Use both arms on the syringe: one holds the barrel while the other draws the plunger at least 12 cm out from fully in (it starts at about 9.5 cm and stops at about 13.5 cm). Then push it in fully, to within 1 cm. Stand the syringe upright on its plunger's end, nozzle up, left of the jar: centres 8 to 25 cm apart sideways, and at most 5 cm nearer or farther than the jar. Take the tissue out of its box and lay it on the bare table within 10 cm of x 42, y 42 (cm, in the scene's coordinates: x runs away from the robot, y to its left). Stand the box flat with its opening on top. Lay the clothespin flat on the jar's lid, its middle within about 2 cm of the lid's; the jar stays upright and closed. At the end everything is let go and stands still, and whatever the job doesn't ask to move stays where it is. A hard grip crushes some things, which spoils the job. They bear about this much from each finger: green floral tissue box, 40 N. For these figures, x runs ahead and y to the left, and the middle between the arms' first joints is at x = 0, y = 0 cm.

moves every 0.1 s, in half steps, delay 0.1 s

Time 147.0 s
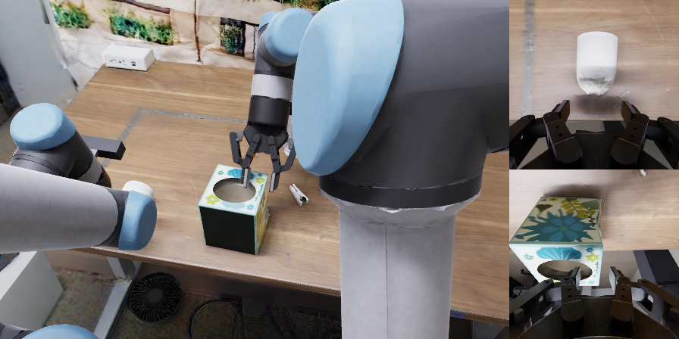C545 R500644385486579440597500477042 L427664381505597524598500479070

R506468523
R506476517
R504484510
R503492506
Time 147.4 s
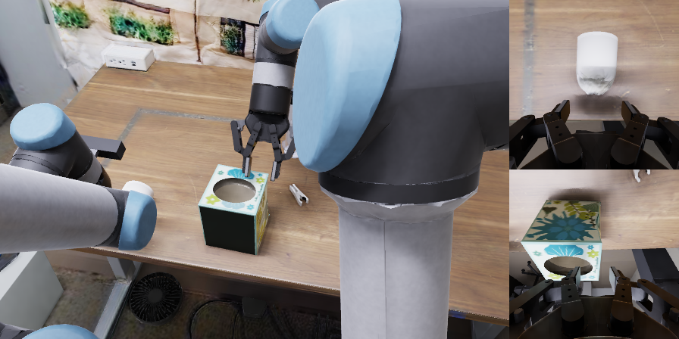C545 R500641388486579440597500477042 L427664381505597524598500479070

R503496503
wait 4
R506500506506496503500
R520498523523482508500
R538496544541464515500
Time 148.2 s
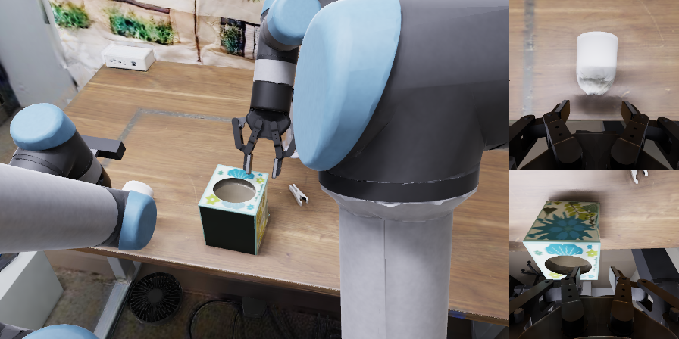C545 R502640389487580442598502480042 L427664381505597524598500479070

R557488562560448519500
R565482570567442518500
R560480562559448514500
R543484545542462508500
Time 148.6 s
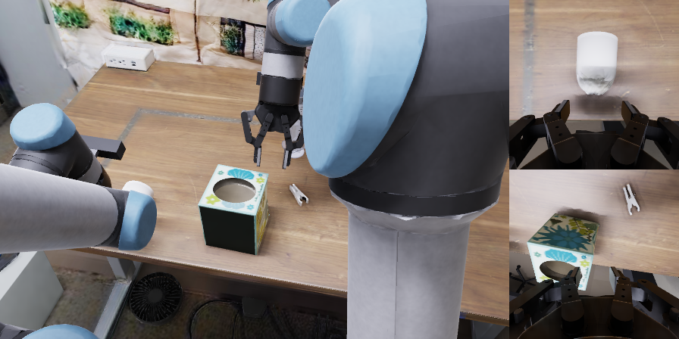C545 R509639397491591461599511503042 L427664381505597524598500479070

R526488525527476504500
R514492511514488503500
R507496504507494501500
R503496500
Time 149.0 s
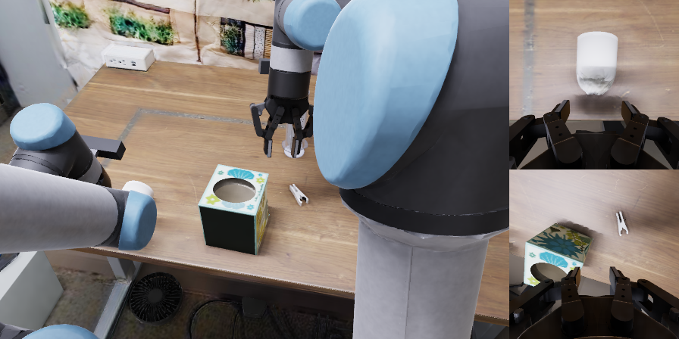C545 R511638400492594468599512512042 L427664381505597524598500479070

hold
R501506501503498500500
R509528508508492500500
R518558521517484500500
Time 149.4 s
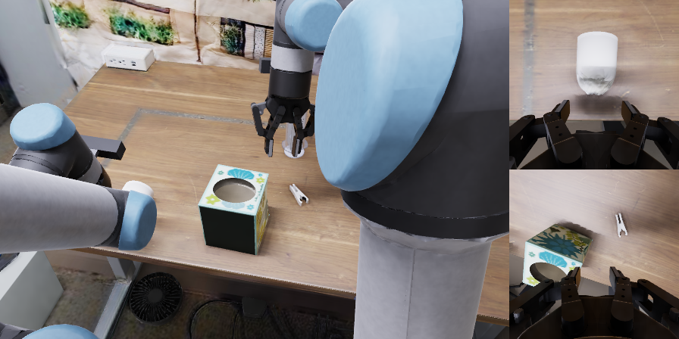C545 R511639400493595469598512513042 L427664381505597524598500479070

R528588531527476501500
R538614538534468500500
R545628539540462500500
R550630535542460497500
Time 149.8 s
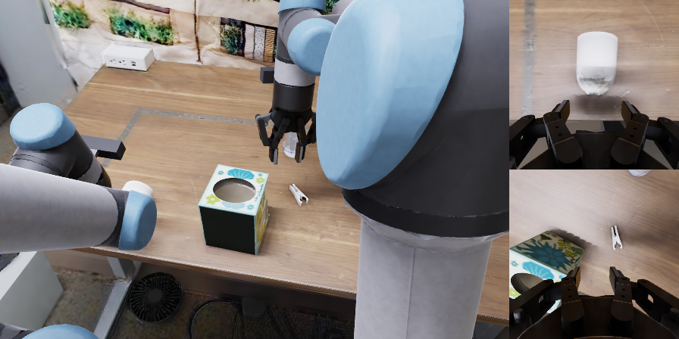C545 R515649404495598480596510525042 L427664381505597524598500479070

R550622527540460494500
R545604520535464493500
R535578510525472494500
R524552504516482496500
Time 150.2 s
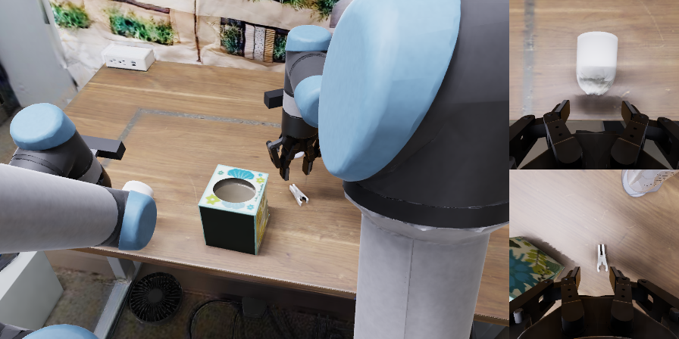C545 R521662407499600496591503541042 L427664381505597524598500479070

R513532501508490497500
R506520500504496499500
R503514500
R501510499
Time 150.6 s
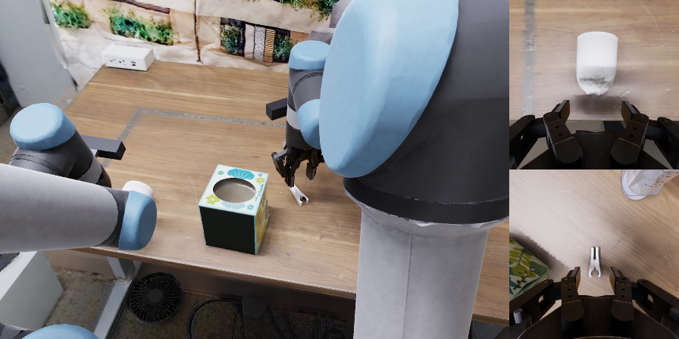C545 R522665408500600500589500545042 L427664381505597524598500479070

R501508499
R500508497
R499506499
hold
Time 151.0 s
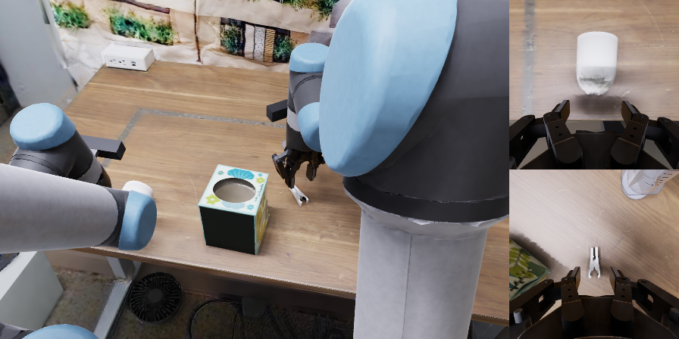C545 R522666407500600500589500545042 L427664381505597524598500479070

hold
hold
hold
hold
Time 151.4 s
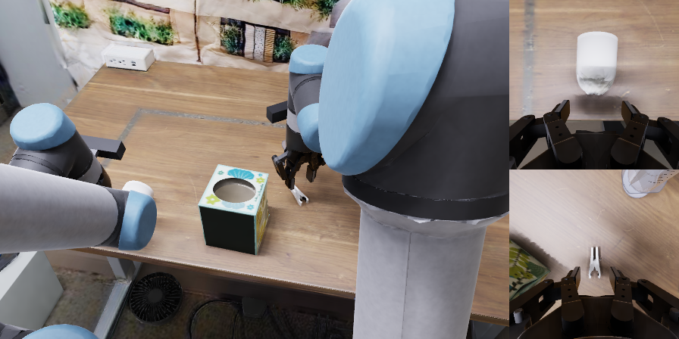C545 R522667407500600500589500545042 L427664381505597524598500479070

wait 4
R499508501
R500520503
R500532503
R500542503
R499550501
R500546500
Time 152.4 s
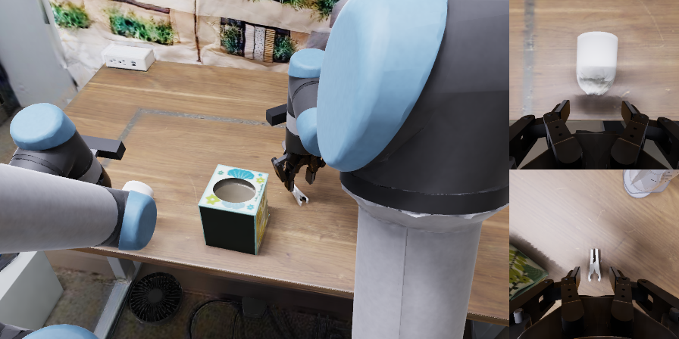C545 R522670408500600500589500545042 L427664381505597524598500479070

R499542499
R500536497
R500528497500500500460
R500522497500500500460
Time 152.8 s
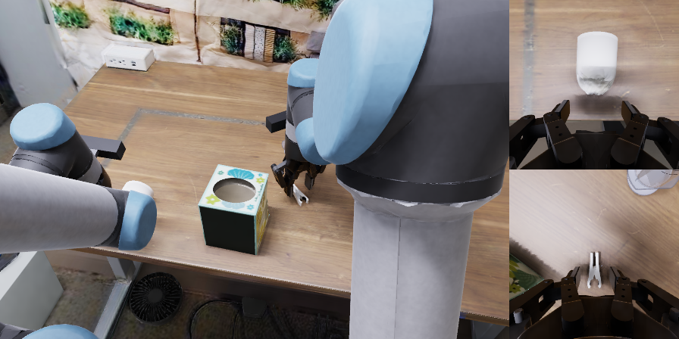C545 R522674408500600500589500545042 L427664381505597524598500479070

R500516497500500500460
R500512497
R500508497499500501466
R501506496499500501481
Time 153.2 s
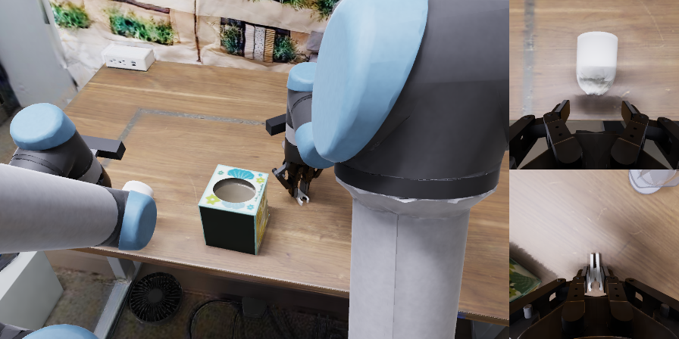C545 R522675408500600501589500545018 L427664381505597524598500479070

R500492494497500500482
R500480494497500500482
R500468494497500500482
R500458497
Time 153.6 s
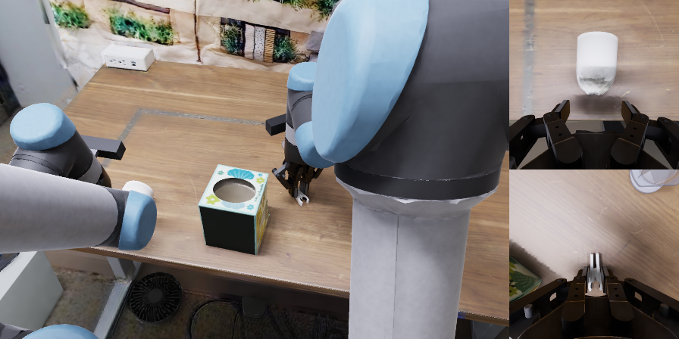C545 R522674407500600499589500545018 L427664381505597524598500479070

R500452500
R501448501
R500446503
R500444503
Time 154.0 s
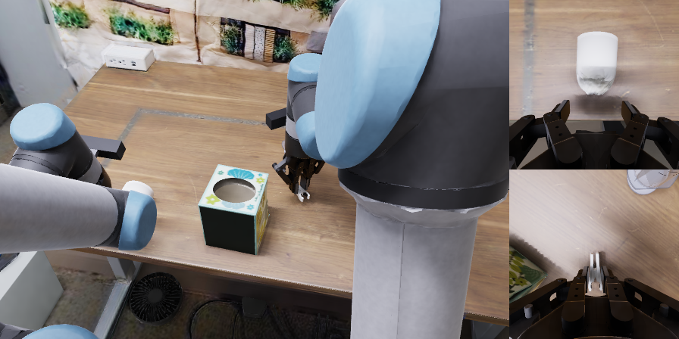C545 R522669407500600499589500545018 L427664381505597524598500479070

R500454503
R500452503
R500452503
R500448503
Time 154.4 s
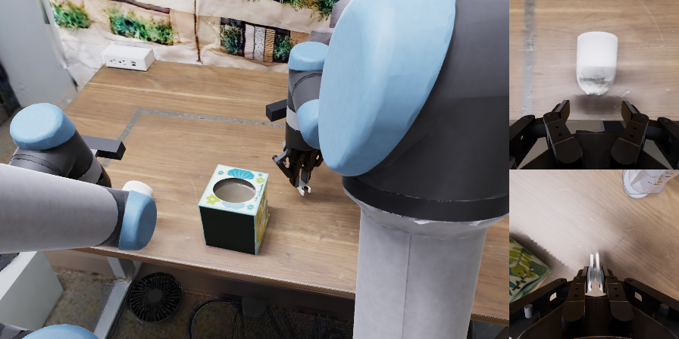C545 R522664407500600499589500545018 L427664381505597524598500479070

R500446503
R500444503
R500444503
R500444503
